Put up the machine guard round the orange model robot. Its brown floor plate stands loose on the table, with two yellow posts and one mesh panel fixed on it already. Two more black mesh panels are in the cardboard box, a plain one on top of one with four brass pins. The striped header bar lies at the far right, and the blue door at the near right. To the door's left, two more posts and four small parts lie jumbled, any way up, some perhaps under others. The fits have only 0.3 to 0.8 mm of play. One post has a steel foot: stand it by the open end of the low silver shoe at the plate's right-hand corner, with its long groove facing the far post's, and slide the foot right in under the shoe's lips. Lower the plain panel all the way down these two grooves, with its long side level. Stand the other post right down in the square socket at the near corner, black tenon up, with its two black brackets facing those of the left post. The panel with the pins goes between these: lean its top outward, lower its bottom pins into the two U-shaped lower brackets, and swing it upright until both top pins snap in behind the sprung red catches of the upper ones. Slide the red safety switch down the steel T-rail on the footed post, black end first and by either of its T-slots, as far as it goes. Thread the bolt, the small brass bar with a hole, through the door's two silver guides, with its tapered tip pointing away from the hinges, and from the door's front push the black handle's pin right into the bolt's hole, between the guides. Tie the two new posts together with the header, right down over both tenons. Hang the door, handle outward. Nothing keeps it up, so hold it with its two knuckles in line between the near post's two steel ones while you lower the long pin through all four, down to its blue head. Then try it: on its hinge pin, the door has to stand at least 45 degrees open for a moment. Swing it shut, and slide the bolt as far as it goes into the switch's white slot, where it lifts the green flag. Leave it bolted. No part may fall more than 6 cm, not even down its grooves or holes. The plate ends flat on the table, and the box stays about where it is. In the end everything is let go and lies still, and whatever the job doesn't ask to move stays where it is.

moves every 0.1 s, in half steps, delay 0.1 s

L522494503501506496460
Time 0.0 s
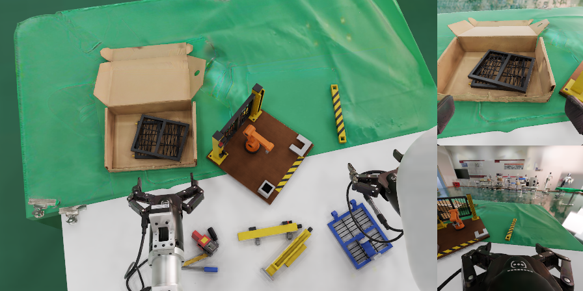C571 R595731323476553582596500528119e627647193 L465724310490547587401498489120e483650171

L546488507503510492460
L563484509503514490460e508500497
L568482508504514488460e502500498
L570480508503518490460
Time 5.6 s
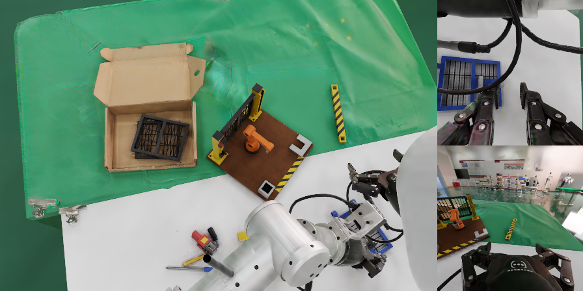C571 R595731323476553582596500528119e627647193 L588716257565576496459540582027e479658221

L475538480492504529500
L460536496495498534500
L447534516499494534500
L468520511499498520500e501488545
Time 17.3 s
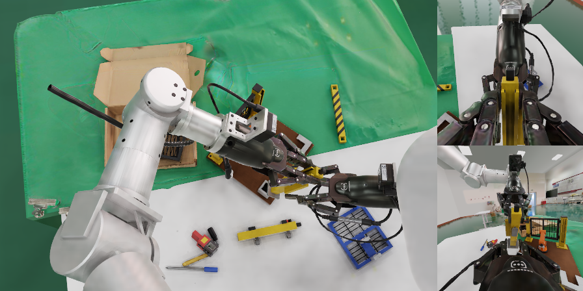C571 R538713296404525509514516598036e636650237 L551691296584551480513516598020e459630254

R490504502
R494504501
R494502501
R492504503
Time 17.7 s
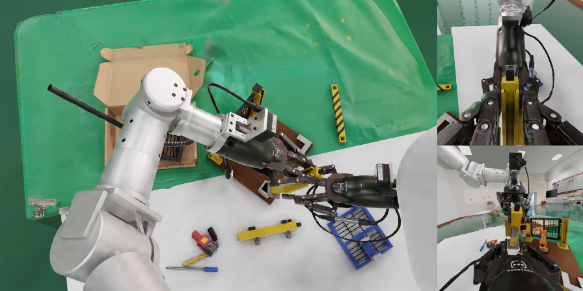C571 R537714296403525509513516598036e635651237 L551691296584551480513516598020e459630254

R490504501
R493502503
R493502503
R492502503
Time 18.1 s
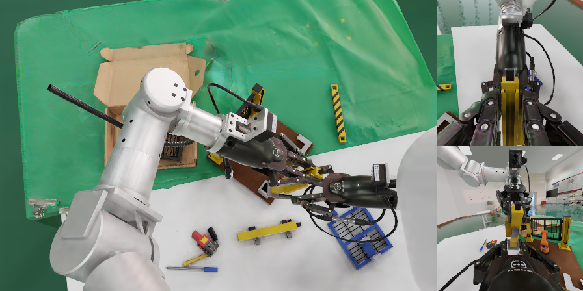C571 R535714296404525509513516598036e634651238 L551691296584551480513516598020e459630254

R490502502
R493502503
R493502503
R498502502500500500483
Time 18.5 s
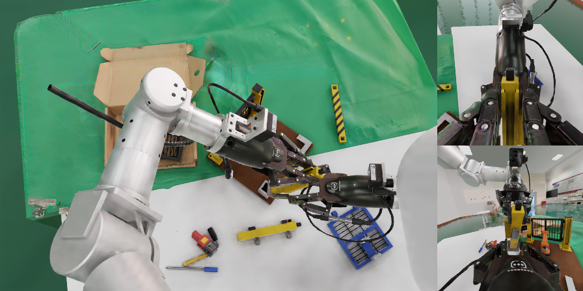C571 R533715296403524509513516598036e633651238 L551691296584551480513516598020e459630254

R500502502500500500483
R500500500500500500488
hold
hold
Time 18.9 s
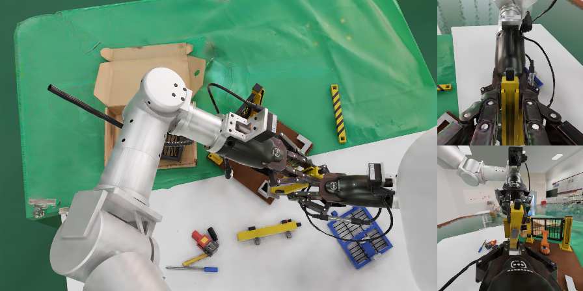C571 R533715296404525509513516598020e633652238 L551691296584551480513516598020e459630254

hold
hold
R500500500500500500480
R500500500500500500479
R500500500500500500480
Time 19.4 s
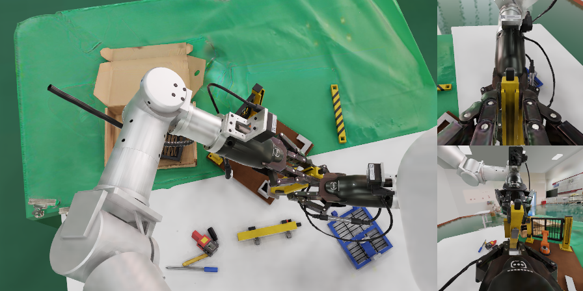C571 R533715296404525509513516598020e633652238 L551691296584551480513516598020e459630254

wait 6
L502500500500500500514
L502500500500500500510
L500500500500500500508
hold
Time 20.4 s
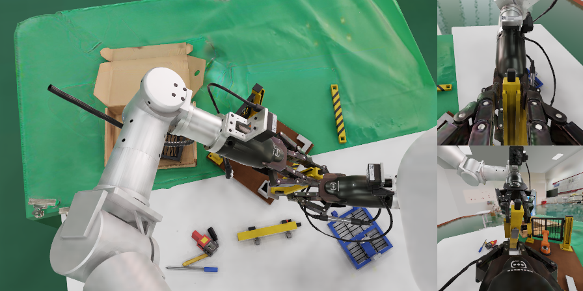C571 R533715296404525509513516598020e633652238 L551691297584551481513516598029e459630254

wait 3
L490494501
L479488503
L462480511
L452476513
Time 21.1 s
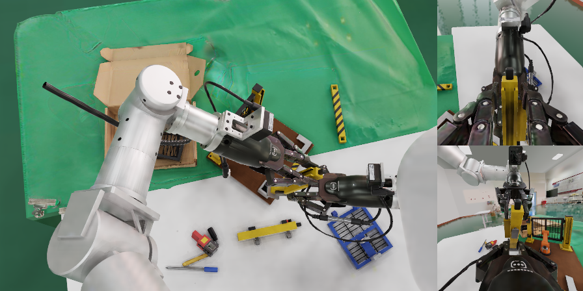C571 R533715296404525509513516598020e633652238 L548690297584551480513516598029e457629254

L443488514509494505500
L441502514517490511500e439474459
L438520507522488517500e428472439
L435536501525488522500
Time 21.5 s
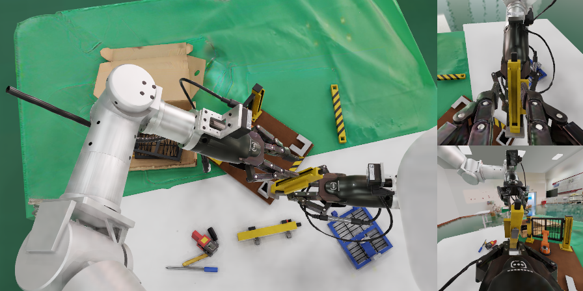C571 R533715296404525509513516598020e633651238 L537688300582556489507509599029e449625248

R498500500497500493490 L436536497527488522500
R498500498492500487490 L438534497527488522500
R499498494495498491490 L466518497516494513500
R495500491494498485490 L465518491514494512500
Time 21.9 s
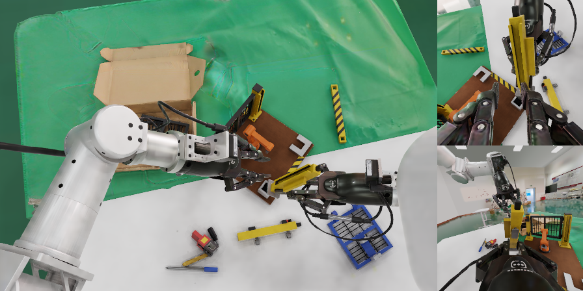C571 R533714296405530508515519597020e637649238 L524695301572569508498490599029e437620232

R495506493485498476490 L446526498521488519500
R495494495492496483490 L459522492516492516500
R499502508496500483490 L464518487514494514500
R505518519494506475490 L445526490519492521500
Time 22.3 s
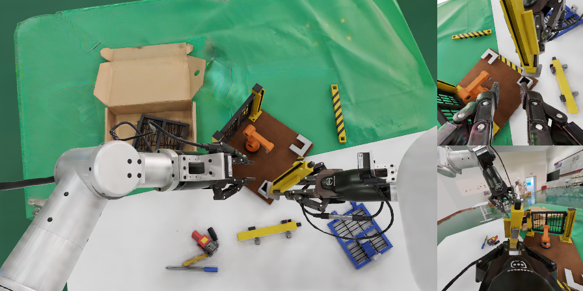C571 R533717296411545506519525595020e642646239 L514699302562575523493476597029e432616222

R504510517497504481490 L456524485514494516500
R506512527500504484490 L462522482512494516500
R516530543498510475490 L441528487517492523500
R512520540501510480490 L458522484512494516500
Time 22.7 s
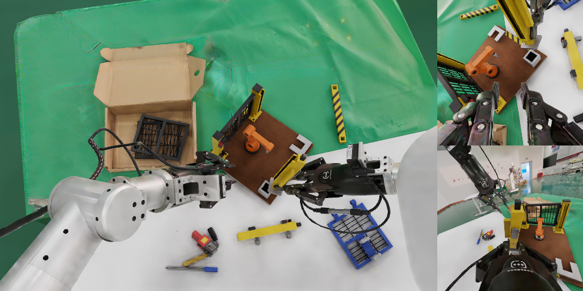C571 R536722303420559509529525592020e644642244 L502705301548580536492462592029e429610213

R507512546504510486490 L463520478510494516500
R516524555504514484490 L450524483513494520500
R517522561506514485490 L455524477512496518500
R510518558506514487490 L455522473510496518500
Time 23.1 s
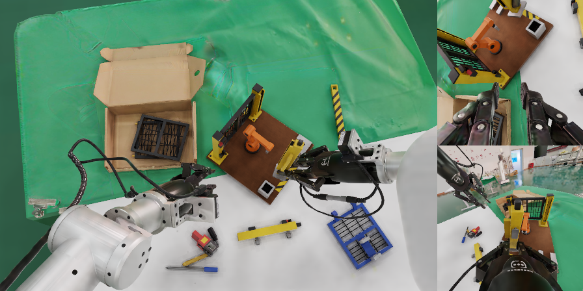C571 R539726313428567518540518590020e644641248 L492709299535581546494453588029e428604207

R511520562508516489490 L450524470509496520500
R511518564509516491490 L450524468509496520500
R513522563509516491490 L451522464507498521500
R508518556509514495490 L457522461503498519500
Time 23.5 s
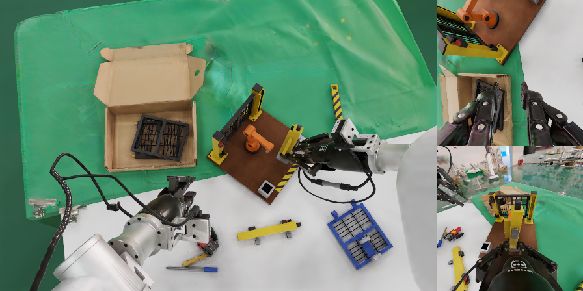C571 R542730325436571529550511586020e642642251 L481712295522582553498446584029e427601202

R505514545507512497490 L463520466502498516500
R509514538505510497490 L468516471500500512500
R505508533506508499490 L475512478501500510500
R504504529504506499490 L478508483501500508500
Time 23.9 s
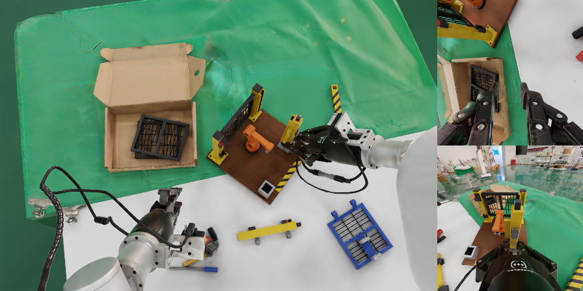C571 R544733333441572536557505582020e638644252 L474715290513582555503444583029e427599200

R503506519502506498490 L484508484501500506500
R501504518e488510496 L484506487501500506500
R500502514504504501490 L488506488
R501504510 L489504492499500504500
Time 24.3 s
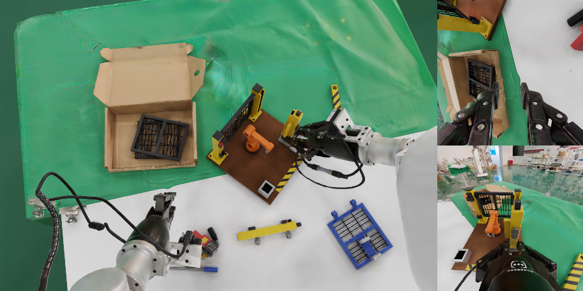C571 R545734337443571540560503580020e636645252 L470716288509582556506443582029e427598199

R499504508502502498490 L489504492
R500500512 L489504492499500504500
R500498512502504500490 L489504492501500506500
R501500510 L493504493
